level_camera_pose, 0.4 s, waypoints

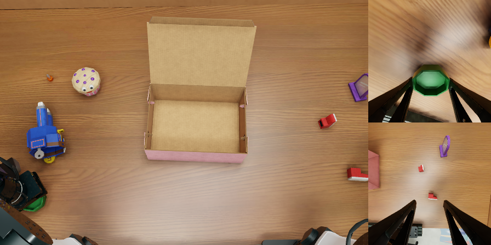R 450 689 232, -1 94 33, 100 0 4, 50. L -389 886 120, 2 100 -1, 80 -1 60, 59. Camera 902, 0 94 35, 100 0 0
R612672308499594533600500504050 L403721280502600499580499560059

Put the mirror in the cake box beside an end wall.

R616677318498595531600500506050 L403715280502600498580499560019
